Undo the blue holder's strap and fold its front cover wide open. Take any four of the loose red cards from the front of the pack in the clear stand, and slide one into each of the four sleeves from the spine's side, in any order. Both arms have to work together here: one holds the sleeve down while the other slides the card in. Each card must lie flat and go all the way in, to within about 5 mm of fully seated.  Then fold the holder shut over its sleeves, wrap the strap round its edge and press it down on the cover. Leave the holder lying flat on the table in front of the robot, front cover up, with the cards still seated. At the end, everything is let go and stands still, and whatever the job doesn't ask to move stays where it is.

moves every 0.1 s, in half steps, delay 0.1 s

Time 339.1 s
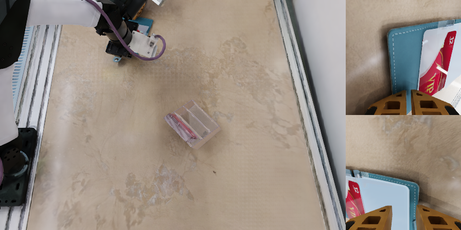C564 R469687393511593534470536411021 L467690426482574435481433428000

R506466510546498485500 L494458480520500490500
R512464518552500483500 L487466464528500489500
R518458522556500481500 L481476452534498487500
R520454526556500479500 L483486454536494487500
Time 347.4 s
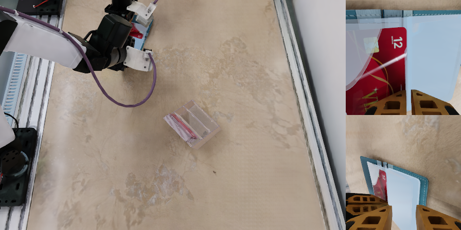C564 R470684392522569568476572435021 L460689409492594468474467409000

R500496502 L498514506
R502496500 L498512508
R502496500 L498510508
R502496500 L498506508
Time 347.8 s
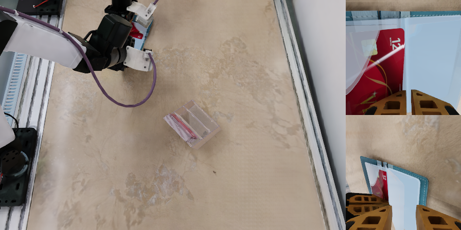C564 R470683392522569568476572435021 L460690408492594466474465410000

R502496502 L498506508
R502496500 L498506508
R502496500 L498506508
R502496500 L498506508
R500496502 L498506508
R500496502 L498506506
R502496502 L498506506
R502496500 L496506506
R502496500 L498506506
R502496500 L498506504
L496506504
R504500506 L496506504
R506502510498500500500 L498506506
R510504514 L498506506
R510510512496502502500 L496506506
R500522504494502506500 L496506504
R494532498492502508500 L496506504
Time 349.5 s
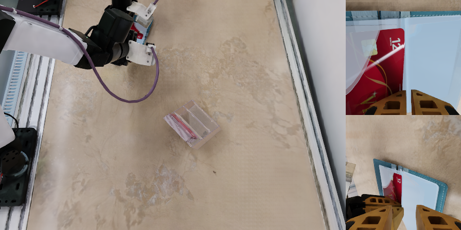C564 R472679395525566571479575437021 L460690408492594466474465410000

R490536494492500508500 L498506506
R490532496494498506500 L498506506
R490532496494498506500 L496506506
R490532494494498506500 L496506504
R490532494494500506500 L496506506
R490532494494500506500 L498506506
R492532494492500506500 L498506506
R490532494494500506500 L496506504
R490532494494498506500 L496506504
R490532496494498506500 L496506506
R490532494494500506500 L498506506
R492532494492500506500 L496506506
R492532494492500506500 L496506504
R490532494494500506500 L496506506
R490532494494500506500 L496506506
R490532494494498506500 L496506506
R490532496494498506500 L496506506
R490532496494498506500 L496506506
R492532494494500506500 L496506506
R492532494492500506500 L496506504
R492532494492500506500 L496506504
R492532494494500506500 L498506506
R490532494494500506500 L498506506
R490532494494500506500 L498506506
R490532494494500506500 L496506504
R490532494494498506500 L498506504
R490532494494498506500 L498506504
R488528490494500506500 L498506506
R488524486494500504500 L498506506
R488526486494500504500 L498506506
R486526486494500506500 L496506504
R486526486494500506500 L496506504
R486526486494500506500 L498506506
R486526486494500506500 L498506506
R486526486494500506500 L498506506
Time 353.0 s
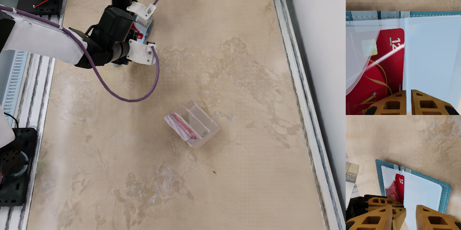C564 R472679395525566571478575437021 L460690408492594466474465410000

R490520488496500504500 L496506504
R494514492 L496506506
R498508496 L498506506
R500506498 L498506506
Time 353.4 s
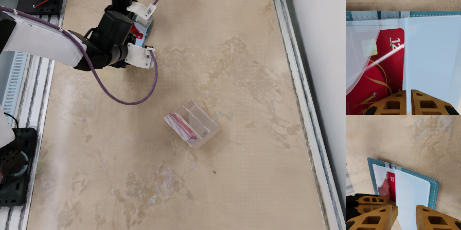C564 R471682393523568570477573436021 L460690408492594466474465410000

R500504498 L496506504
R500504498 L496506504
R500504498 L496506506
R500504498 L498506506
R500504498 L498506506
R500504498 L496506506
L498506504
L498506504
L496506504
R500500500500500500494 L498506506
R500500500500500500494 L498506506
R496500502 L498506506
R490500506500498500500 L498506504
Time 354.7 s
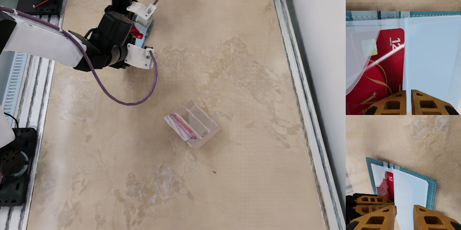C564 R471682393523568569477573436015 L460690408492594466474465410000

R488500508500496500500 L498506504
R484498514500494500500 L498506504
R486498512 L498506506
R490498510 L498506506
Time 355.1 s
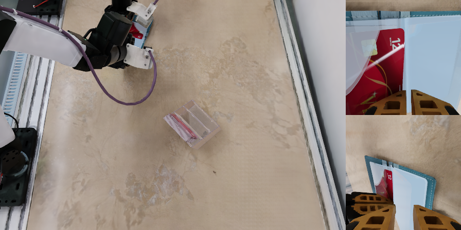C564 R470682393522568569477573435015 L460690408492594466474465410000

R494498506 L498506506
R494498506 L498506504
R494498506 L498506504
R494498506 L496506504
R494498506 L498506506
R494498506 L498506506
R496498506 L496506506
R498498504 L498506504
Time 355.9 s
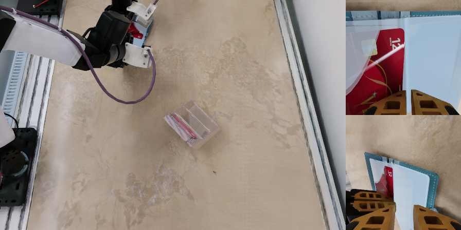C564 R469682394522568570478573435015 L460690408492594466474465410000

L498506504
L498506506
L498506506
L498506506
L498506504
L498506504
L498506506
L498506506
L498506504
R510500494496504496500 L498506504
R518504488494510492500 L498506504
R508504496494506492500 L498506506
R498502504494502494500 L498506506
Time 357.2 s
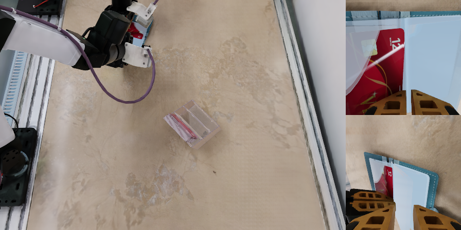C564 R469682394523569569478573435015 L460690408492594466474465410000

R486502512496498496500 L498506506
R482502514498496496500 L498506504
R482500514498496496500 L498506504
R482500514498496496500 L498506504
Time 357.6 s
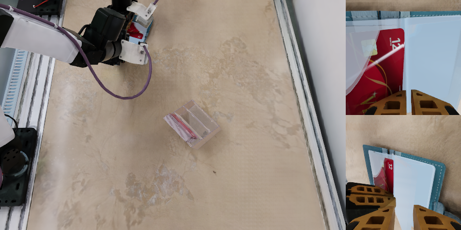C564 R465683396521569569481572433015 L460690408492594466474465410000

R480500514498496496500 L498506506
R480500514498494498500 L498506506
R478498516500494498500 L498506506
R480498516502494498500 L498506504
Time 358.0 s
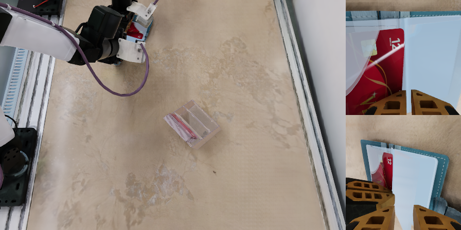C564 R464683397522570568482571432015 L460690408492594466474465410000

R480496516502494500500 L496506504
R484488520504492498500 L498506506
R488482524506492498500 L498506506
R491476530508492496500 L498506506
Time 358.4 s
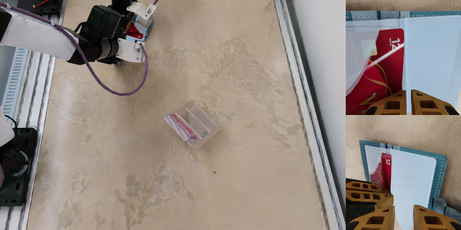C564 R464684397523571567482570431015 L460690408492594466474465410000

R495468534510492496500 L498506506
R493468534512492496500 L496506506
R493470534512492496500 L498506504
R493470534512492494500 L498506504
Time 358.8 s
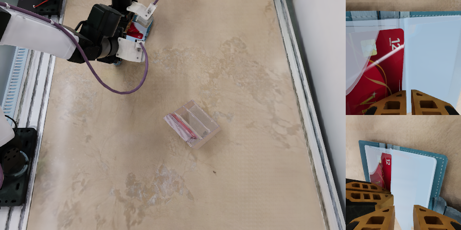C564 R464683397523572566482570431015 L460690408492594466474465410000

R493470532512492494500 L498506506
R493470532512492494500 L498506506
R493470532512492494500 L498506506
R493470532512492494500 L498506504
R493470532512492494500 L498506506
R500480518508496496500 L498506506
R506488508506498498500 L498506506
R508494500504500498500 L498506504
R510498494502502500500 L498506504
R512502488500504500500 L498506506
R514504486 L498506506
R516504484500506500500 L496508508
R520504480500506500500 L496512508
R524504478500508500500 L496516510
R526504478500508500500 L494518512
R518504482500506500500 L494516514
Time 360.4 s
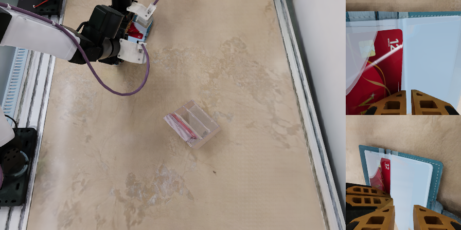C564 R466683396524572565480570431015 L460690408492593465474465410000

R512504486 L494516514
R508504488 L494516514
R508504490 L494516514
R508504490 L494516516
R508504490 L494516514
R508504488 L494516516
R508504488 L494516516
R506504490 L494516516
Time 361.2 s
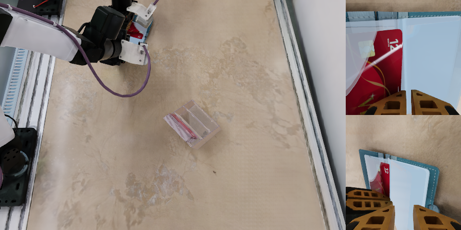C564 R467683395525572565480570431015 L460690408492593465474464410000

R504504492 L494516514
R504504492 L494516514
R504504492 L494516514
R504504492 L494516514
R504504492 L494516514
R504504492 L494516514
R500504494 L494516514
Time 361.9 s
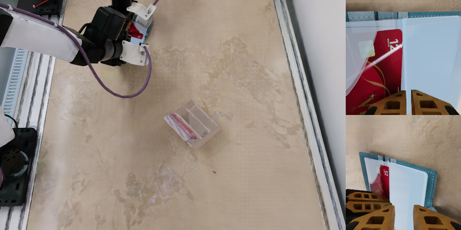C564 R468683394525572565479570431015 L460690408492593465474464410000

R498502496 L494516514
L494516514
L494516514
L494516514
L494518512490500506500
L494518510474502510500
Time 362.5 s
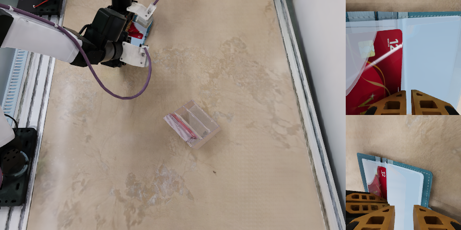C564 R468684394525572564478569431015 L460690408492593464474464411000

R504498502488500504500 L494516510464502513500
R510500502478500508500 L496514508460504513500
R512498502466498511504 L494510508460504515500
R514502500458498515500 L492506508462504515500
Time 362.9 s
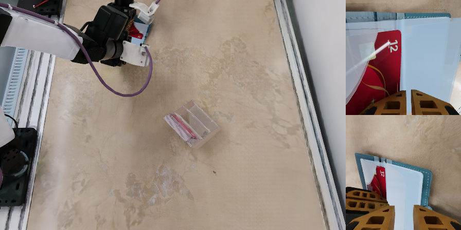C564 R468683395524574562477567429016 L460689407486583445478444420000

R506520488448500519505 L492508508476504510500
R498532474442500523500 L494510508488504504500
R493534468440500525505 L496512508500504500500
R489532466438498525500 L498514510506504498500
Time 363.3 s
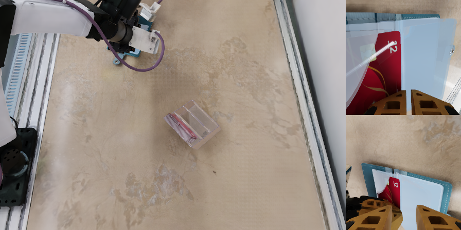C564 R474680398519584550473554420022 L460688407483573434481431430000

R485528466450498519500 L498514510506502498500
R477528466462496515500 L498514510506502498500
R471526467474496512500 L498514510506502498500
R478520480482498508500 L498514510506502498500
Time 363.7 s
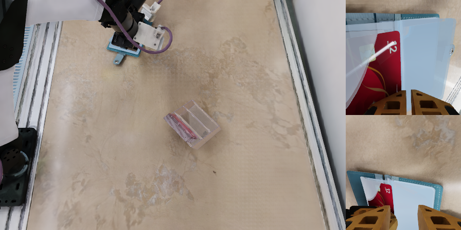C564 R474681396513592537469539413024 L460688407483573433481431430000

R486514488488498506500 L498514510506502498500
R486514490488498504500 L498514510506502498500
R486514490488498504500 L498514510506502498500
R486514490488498504500 L498514510506502500500
R486514490488498504500 L498514510506502498500
R486514490488498504500 L498514510506502498500
R490512492488498504500 L498514510506502498500
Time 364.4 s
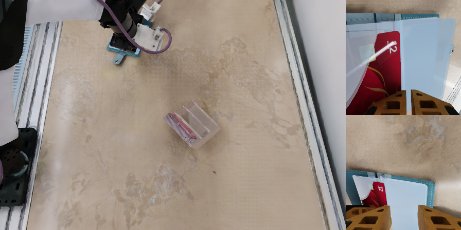C564 R473681395511593535469537412024 L460688407483573433481431430000

R494510494492498502500 L498514510506502498500
R498506496 L498514510506502498500
L498514510506502498500
L498514510506502498500
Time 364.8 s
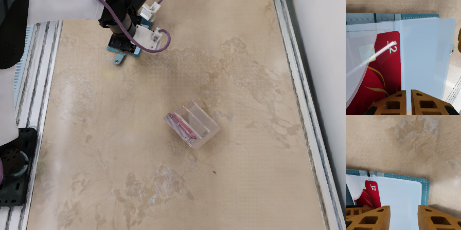C564 R472683394510594532469534411024 L460688407483573433481431430000

R494502502 L498514510506502500500
R488504506498496500500 L498514510506502498500
R482504508 L498514510506502498500
R484504506 L498514510506502498500
R486504504500496502500 L498514510506502498500
R486504504 L498514510506502498500
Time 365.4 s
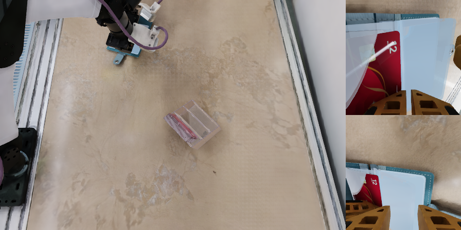C564 R470683396509594532471533410024 L460688407483573433481431430000

R484504506500496502500 L498514510506502498500
R482504506 L498514510506502500500
R486504502 L498514510506502500500
R490504498 L498514510506502500500
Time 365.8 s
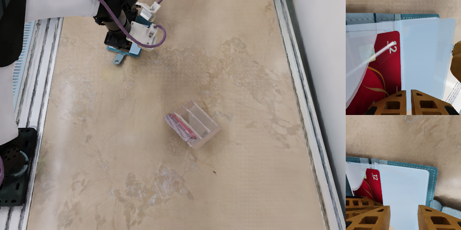C564 R468683397509594532472533410024 L460688407483573433481431430000

R494504496 L498514510506502498500
R494504496 L498514510506502498500
R494506496 L498514510506502500500
R494504496 L498514510506502500500
R494504496 L498514510506502498500
R494504496 L498514510506502500500
R494504496 L498514510506502500500
R494504496 L498514510506502500500
R494504496 L498514510506502498500
R494504496 L498514510506502500500
R494504496 L498514510506502500500
R496502498 L498514510506502500500
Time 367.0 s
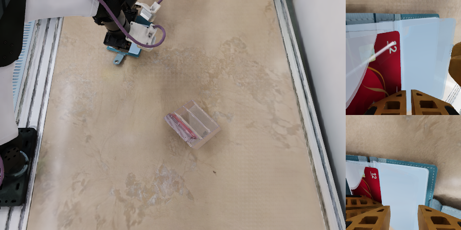C564 R468683397508594532472533410024 L460688407483573433480431430000

L498514510506502500500
L498514510506502500500
L498514510506502500500
L498514510506502500500
R500498500500500500488 L498514510506502500500
R500500500500500500488 L498514510506502500500
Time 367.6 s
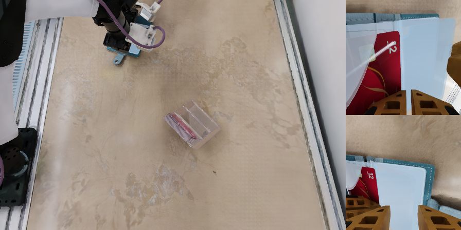C564 R467684396508595531472532410022 L460688407483573433480431430000

R500500500500500500493 L498514510506502500500
L498514510506502500500
R490500506500496500500 L498514510506502500500
R482500512 L498514510506502500500
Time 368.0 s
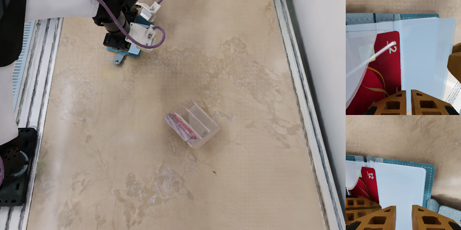C564 R467684396508595531472532410013 L460688407483573433480431430000

R482500512500494500500 L498514510506502500500
R488500508 L498514510506502500500
R496498502 L498514510506502500500
R504494504502500498500 L498514510506502500500
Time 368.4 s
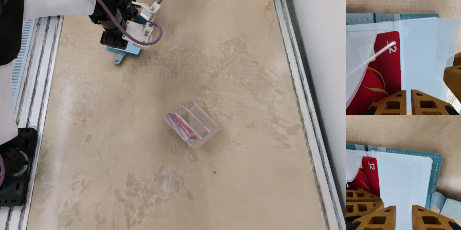C564 R465684398507595532475532409013 L460688407483573433480431430000

R508488508 L498514510506502500500
R512482514506500496500 L498514510506502500500
R516474520508500494500 L498514510506502500500
R516474520508500494500 L498514510506502500500
R514476518506500494500 L498514510506502500500
R514476518506500494500 L498514510506502500500
R514476518506500494500 L498514510506502500500
R514476518506500494500 L498514510506502500500
R514476518508500494500 L498514510506502500500
R512480514506500496500 L498514510506502500500
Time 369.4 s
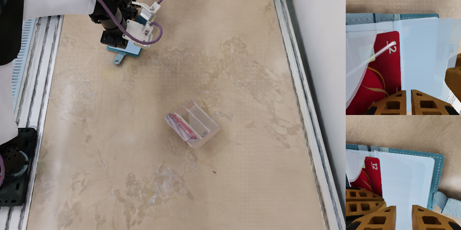C564 R465683399508594532475533409013 L460688407483573433480431430000

R508488508 L498514510506502500500
R506488508 L498514510506502500500
R506490506 L498514510506502500500
R506492506 L498514510506502500500
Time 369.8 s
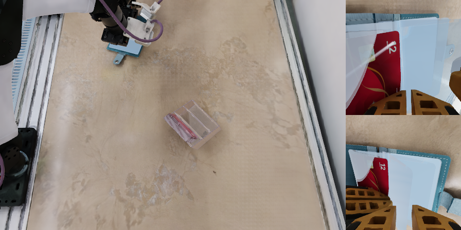C564 R466682400509594534475535409013 L460688407483573433480431430000

R504492504 L498514510506502500500
R504492504 L498514510506502500500
R504494504 L498514510506502500500
R504494504 L498514510506502500500
R504494504 L498514510506502500500
R504494504 L498514510506502500500
R504494504 L498514510506502500500
R504494504 L498514510506502500500
R504494504 L498514510506502500500
R502496502 L498514510506502500500
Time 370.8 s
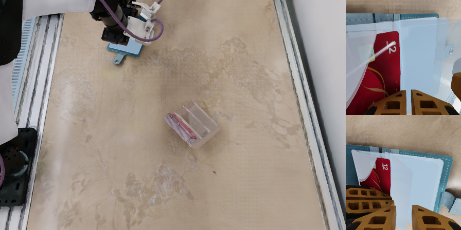C564 R466681400509594534475535410013 L460688407483573433480431430000

L498514510506500500500
L498514510506502500500
L500502506506502500500
R500500500 L500488502506502500500
R500500502500508500500 L504472512506500500500
R502500506498516502500 L508456522506500500500
R504500508502514500500 L519450548506500500500
R506498508504512498500 L531446571
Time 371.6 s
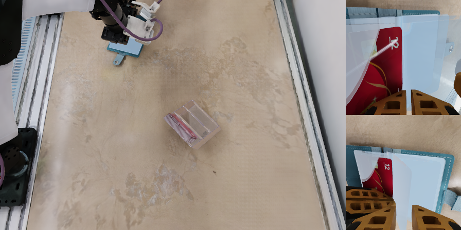C564 R466680401509593535473536411013 L460688409482574435481432429000

R506506502502508498500 L531450567
R512500510506506496509 L521462558500506496500
R516494516512506494509 L509476552500508500500
R524488524516506492510 L513482554498508502500
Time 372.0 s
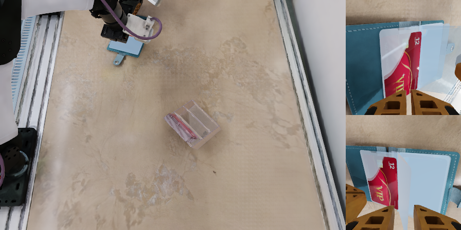C564 R467679402510593536471537412019 L465684419485575436481434427000

R527482529520504492505 L517482560498506502500
R529482529522504492500 L511480540498506500500
R531482531524504492500 L504478520498506500500
R531486535526504492500 L496476504498506500500
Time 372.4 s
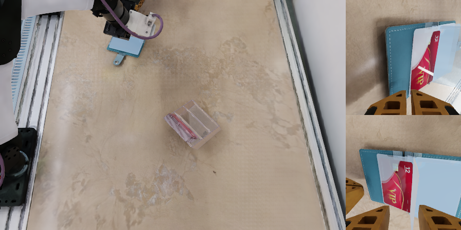C564 R469677406514590542473544414026 L468685427484575436481434427000

R533492535530504493500 L498476502
R533500531534504493500 L500478502
R533508529534502495500 L502478502
R532512527536502493500 L502478502
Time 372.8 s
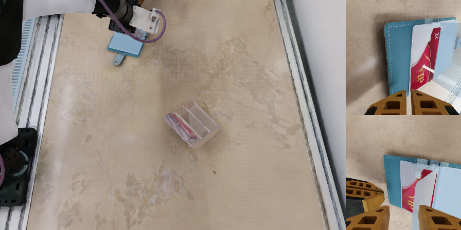C564 R473676411518583552475555420026 L467685427484575436480434428000

R531510533540502491500 L502478500
R527518531536502493500 L502476500
R525520528532500495500 L502478502
R524518522526500494500 L502478502
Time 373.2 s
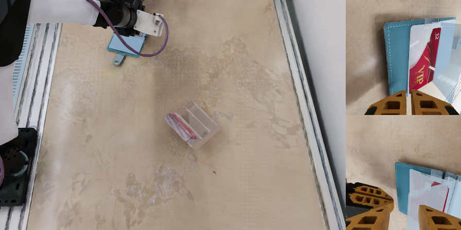C564 R476677414522574563477567429026 L467685427484575436480434428000

R518522516520500498500 L502478502
R514526512514502500500 L502478502
R512528512512502500500 L502476500
R510532508508502502500 L502480500
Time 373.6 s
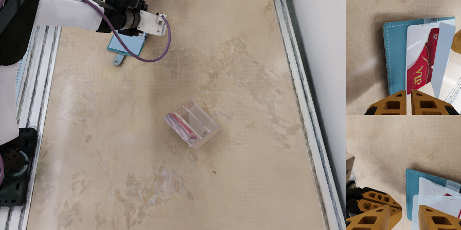C564 R478677417524569569479573435026 L467684427483575436480434428000

R508534506508500502500 L500484500
R506530502506500502500 L500488500
R504524502506500502500 L500488500
R504518500 L502488502
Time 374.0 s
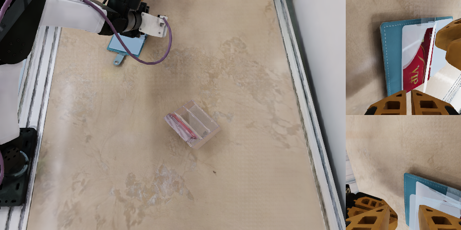C564 R479680418524568570479574436026 L467683427483575436480434428000

R504518498 L502488502
R502520498 L502488500
R502520498 L502488500
R502520498 L504488500
R502520498 L504488500
R502520498 L502488502
R502520496 L502488500
